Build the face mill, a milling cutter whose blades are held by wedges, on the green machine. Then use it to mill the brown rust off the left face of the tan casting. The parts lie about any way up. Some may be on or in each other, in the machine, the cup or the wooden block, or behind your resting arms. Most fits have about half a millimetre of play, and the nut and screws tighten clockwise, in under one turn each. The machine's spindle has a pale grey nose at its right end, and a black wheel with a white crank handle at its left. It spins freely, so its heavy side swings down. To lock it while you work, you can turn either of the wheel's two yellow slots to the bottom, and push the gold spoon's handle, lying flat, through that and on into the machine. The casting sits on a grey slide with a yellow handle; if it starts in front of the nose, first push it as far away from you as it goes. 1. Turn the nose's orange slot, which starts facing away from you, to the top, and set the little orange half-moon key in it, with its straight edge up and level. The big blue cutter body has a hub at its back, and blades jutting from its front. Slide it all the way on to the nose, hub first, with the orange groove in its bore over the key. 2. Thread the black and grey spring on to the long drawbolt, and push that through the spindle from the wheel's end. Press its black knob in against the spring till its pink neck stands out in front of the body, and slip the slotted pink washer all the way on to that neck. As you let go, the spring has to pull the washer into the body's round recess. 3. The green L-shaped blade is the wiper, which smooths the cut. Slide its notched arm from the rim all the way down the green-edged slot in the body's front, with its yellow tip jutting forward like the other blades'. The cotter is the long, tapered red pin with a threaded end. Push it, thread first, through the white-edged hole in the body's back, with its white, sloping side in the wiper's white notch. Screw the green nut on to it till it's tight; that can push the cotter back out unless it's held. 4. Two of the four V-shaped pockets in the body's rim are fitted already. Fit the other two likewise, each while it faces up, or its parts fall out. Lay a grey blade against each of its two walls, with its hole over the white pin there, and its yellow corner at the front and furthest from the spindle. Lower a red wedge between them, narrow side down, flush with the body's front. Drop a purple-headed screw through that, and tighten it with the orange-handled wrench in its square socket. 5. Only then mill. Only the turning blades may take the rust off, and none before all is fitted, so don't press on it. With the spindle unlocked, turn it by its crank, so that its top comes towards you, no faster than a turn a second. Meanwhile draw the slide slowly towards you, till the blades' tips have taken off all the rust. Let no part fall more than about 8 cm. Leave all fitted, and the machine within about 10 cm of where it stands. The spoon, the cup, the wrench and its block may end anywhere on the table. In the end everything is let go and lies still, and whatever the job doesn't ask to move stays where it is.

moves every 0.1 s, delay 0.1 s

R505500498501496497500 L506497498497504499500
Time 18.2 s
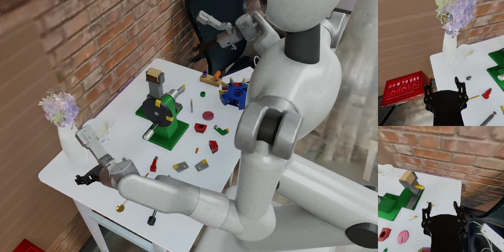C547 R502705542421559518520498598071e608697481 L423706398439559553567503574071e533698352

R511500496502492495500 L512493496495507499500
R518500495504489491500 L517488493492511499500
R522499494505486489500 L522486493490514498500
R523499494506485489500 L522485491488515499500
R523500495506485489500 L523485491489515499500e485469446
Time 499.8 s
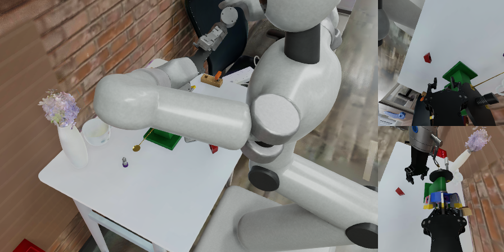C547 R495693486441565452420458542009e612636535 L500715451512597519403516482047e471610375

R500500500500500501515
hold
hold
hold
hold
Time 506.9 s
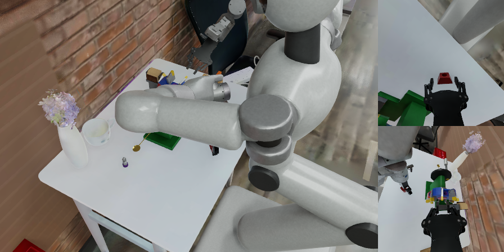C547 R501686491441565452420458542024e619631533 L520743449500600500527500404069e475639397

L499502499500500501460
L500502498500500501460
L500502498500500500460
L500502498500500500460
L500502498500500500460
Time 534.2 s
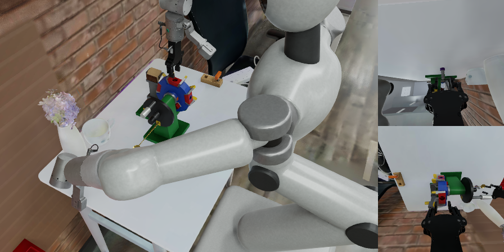C547 R487683485496600502454500411034e557589514 L437733424534571561413500549040e471640353

L509512511
L509511509
L508510508
L506508505
L504506503
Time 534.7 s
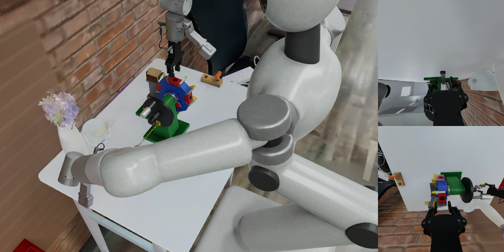C547 R487683485496600502454500411034e557589514 L441738430535571561413500549040e471642356

L503506503
L503504502
L502504502
L501505502
L502506503
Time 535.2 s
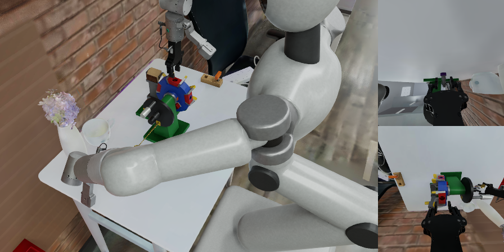C547 R487683485496600502454500411034e557589514 L442740431535571561413500549040e471643357

L501503501499500501460
L500501500499500501460
L502500500499500500474
L503501500500500499486
L503501499500501499486
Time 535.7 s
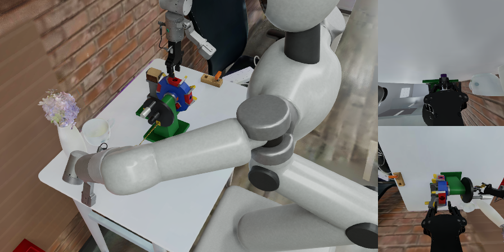C547 R487683485496600502454500411034e557589514 L441740432534572561412500548014e471643358

L502501499500500500486
hold
L502501499
L502501499
hold
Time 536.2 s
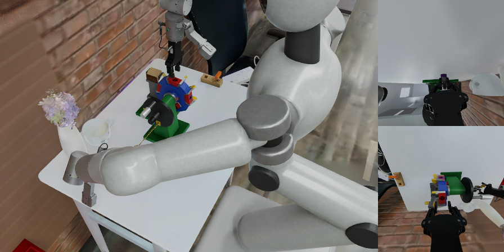C547 R487683485496600502454500411034e557589514 L441741432534572561412500548014e471643357

hold
L502495499500501499490
L502488499
L499478501
L498472502
L498481502
L498493502
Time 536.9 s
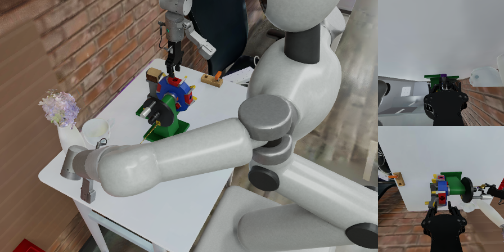C547 R487683485496600502454500411034e558589515 L442732431535571561413501549014e471638354

hold
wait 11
R506499496496499502500 L498489490499499497490
R511499492491499504500 L495479481498497495490
R515499490489499505500 L491473477498495494490
R516499489489499506500 L497472478498496492490
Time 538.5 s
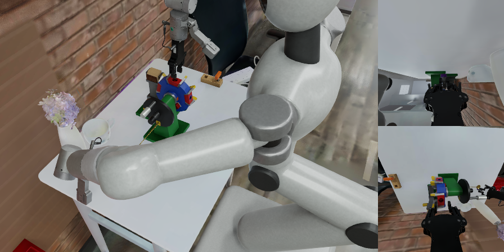C547 R489683483492600494455491411034e562590518 L441727426537571560412506546014e471635351

R516498489489500506500 L497472478498496492490
R510498494493500503500 L498483487499497496490
R513498491490500504500 L502483488498495492490
R519498485485499507500 L508476485496493486490
R523501485483499508500 L509477486496491485490
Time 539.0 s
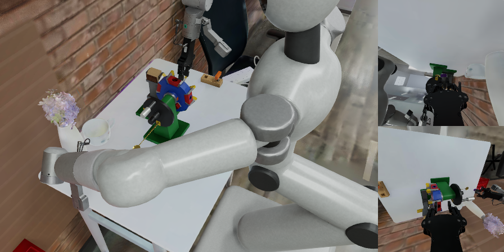C547 R497682477481594473459467415034e578597528 L440714416543567561410525536014e472631344

R522502485482499508500e544536522 L513481491496491485490
R521507486482499508500e542540518 L517486495496491484490
R519511487481499508500 L517487497496491484490
R518516488481499507500 L520491499495492484490
R516520489482499507500 L521493502495492484490
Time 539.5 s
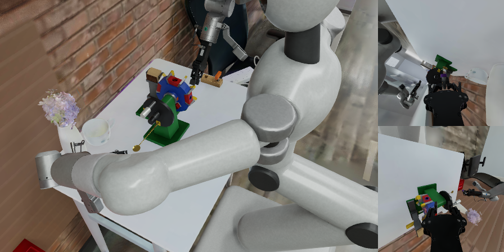C547 R505685470467577445470436429034e596613536 L447706414550558564417552517014e474628340

R515526490482499506500 L522494504496492484490
R513529491482500506500 L521495503496491484490
R510534494482500506500 L521495504495491484490
R508538495482500506500 L522496504495492484490
R507528497490500502500 L515498503497496491490
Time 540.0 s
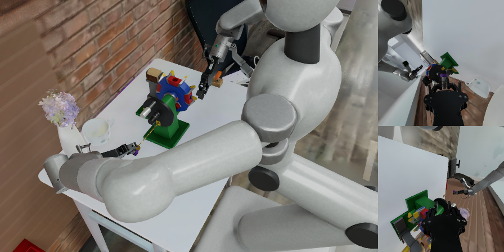C547 R509698466458549423485413453034e602625537 L457703416554548569434575499014e476628336

R506528496491499501500 L515500503497496491490
R501530495487499506500 L519499507497493487490
R504531496490499503500e484524500 L518501505497495490490
R506532495490499502500e483528498 L521507510497496490490
R503533495486499505500 L526510518497494488490
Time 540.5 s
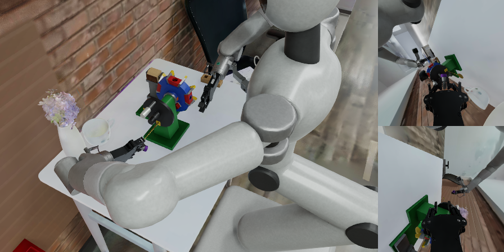C547 R509710465456530415493405470034e594635537 L463703420554543573449585489014e477629334

R505531495489499503500 L525510516497496490490
R505525494493499502500 L524509516497496490490
R502520495493499503500 L526512521497495489490
R502519496493499502500 L528513521497496489490
R502512496497499501500 L528513521497496489490
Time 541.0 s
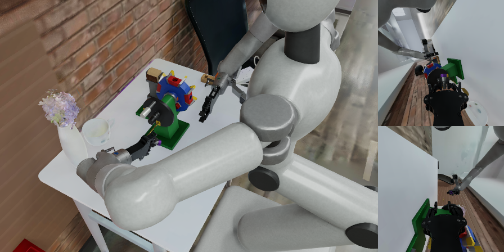C547 R511720464456515412499401484034e586645535 L473708429553537576465592480014e476632335

R501505497 L529513522497495488490
L530513521497495489490
L529514521497495489490
L529513522498495488490
L529513521498496489490
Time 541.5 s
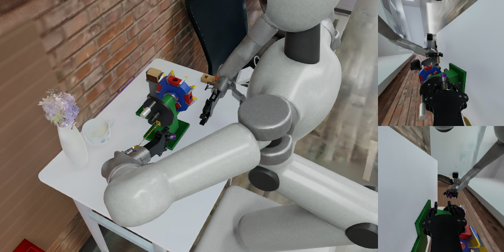C547 R511722463456513411500401486034e584648534 L484715440551531580487595472014e475638339

L529513520497496489490
L526511519497496490490
L524509516498497492490
L520507513499498493490
L515504508499499495490
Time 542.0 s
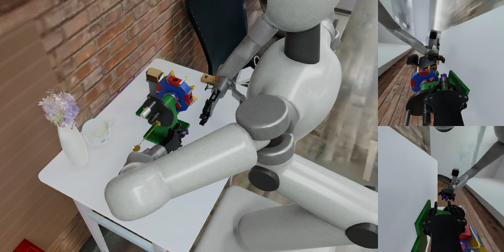C547 R511722463456513411500401486034e584648534 L495721450548526584505594467014e474644345

L511504506499499496490
L511503506499499497490
L511503506499500497490
L510501505500500497490
L508502504500499497490
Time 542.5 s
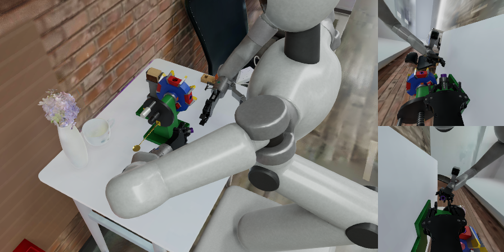C547 R511722463456513411500401485034e584648534 L499723453547525585512593466014e474647347

L507502504
L507502504499500498490
L508501504499500497490
L507501502
L504500500
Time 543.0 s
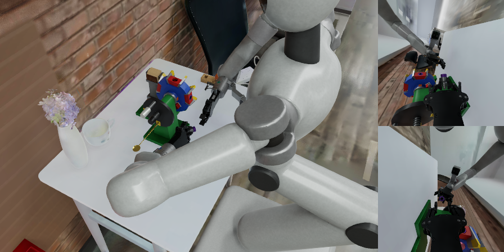C547 R511722463456513411500401485034e584648534 L501724455547524585516592465014e474648349

L502499500
L502499500
L502499500
L502499500
L502499500
L502499500
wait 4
R496502492499501499500
R493503485
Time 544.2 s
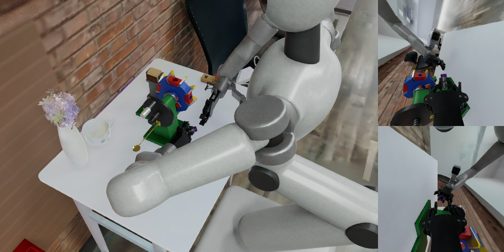C547 R510723462455513411499401485034e583648534 L502724455547524585516592465014e474649349

R494501483
R496500485
R496500488
R497500490
R497499492
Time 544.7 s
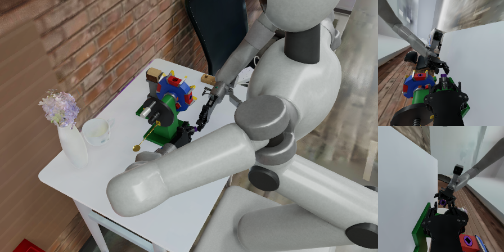C547 R507724457455513411499401486034e581650533 L502724455547524585516592465014e474649349

R498499493
R498499493
R498499492
R498499493
R499499496499500500466
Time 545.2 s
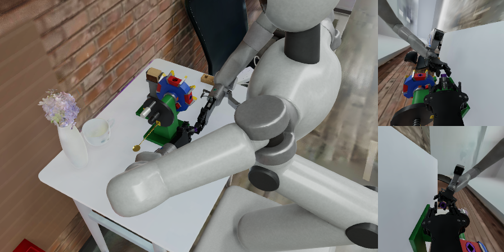C547 R506724454455513411499401486034e579651532 L502724455547524585516592465014e474649349

R500499498499500500466
R500499499500500500478
R500499499500500500482
R500499499500500500482
R501499500500500500482
R501499500
hold
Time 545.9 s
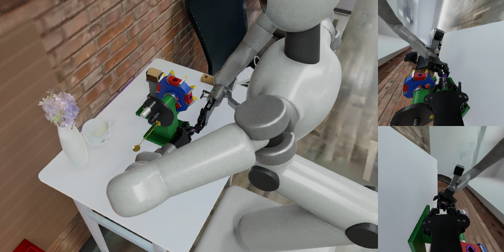C547 R506724453455513411499401486019e579651532 L502724455547524585516592465014e474649349

R500500500
hold
L500500500500500500518
L500500500500500500518
L500500500500500500515
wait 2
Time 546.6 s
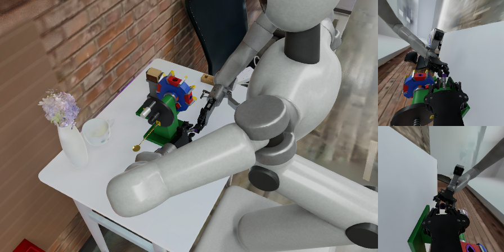C547 R506724453455513411499401486019e579651532 L502724455547524585516592465030e474648348

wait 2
L497499494
L493497488
L492497485
L494497487
L495498489
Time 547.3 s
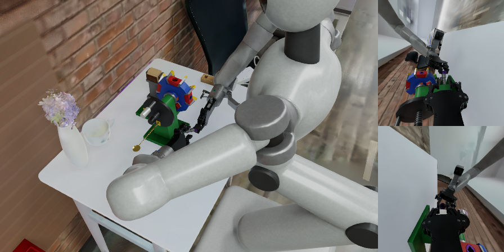C547 R506724453455513411499401486019e579651532 L499723451547524585516592465031e475647346

L496499491
L497499492
L497499493
L497499493
L498500493
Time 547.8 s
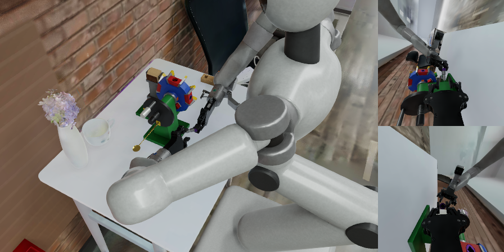C547 R506724453455513411499401486019e579651532 L497721447547524585516593466031e475645343

L498500493
L498500496
L499500498
hold
hold
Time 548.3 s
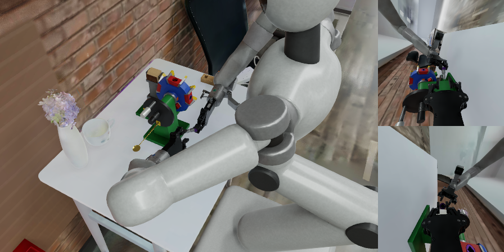C547 R506724453455513411499401486019e580650533 L496721446547524585516592465031e475645342

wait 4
R498490503499502495490
R496480506498504491490
R493468510498507488490
R491461513498508485490
R490456514498508485490
R490455514498509485490
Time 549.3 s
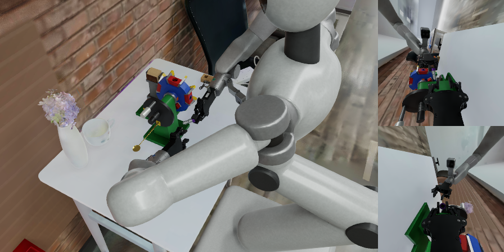C547 R503710457450522416472404492019e589641536 L496721446547524585516592465031e475645342

R491456513498509485490e531478503
R491456513498508486490e530481501
R491459513498508486490
R491461513498508485490
R491465513498508485490
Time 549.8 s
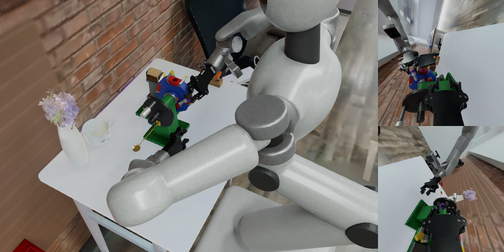C547 R499693463446533423445416502019e600631537 L496721446547524585516592465031e475645342

R491468513499508486490
R491473513499508486490
R490476512498508485490
R491480512498508485490
R491483511499508485490
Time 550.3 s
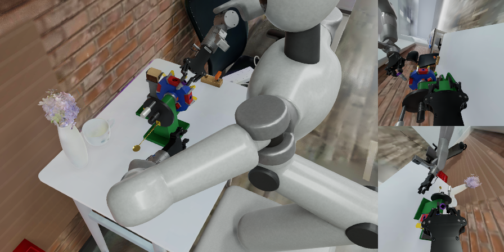C547 R495680470447548430422439518019e604625537 L496721446547524585516592465031e475645342

R491487512499508485490
R491489512498508485490e491498501
R491493512498508484490e489499501
R491496511497508484490
R491497511498508484490
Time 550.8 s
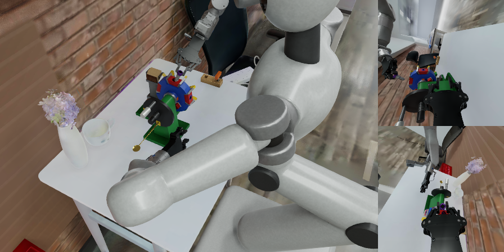C547 R491676477453560435412466533019e599622537 L496721446547524585516592465031e475645342

R491496511498508484490
R492496510498507485490
R493497509499506488490
R494497507499505490490
R496497503499502495490
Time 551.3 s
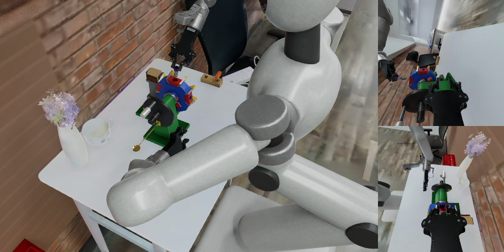C547 R488676482461569439411489544019e592619537 L496721446547524585516592465031e475645342

R497500501
R499504500500500499490
R500506500
R500506500500501498490
R499506501
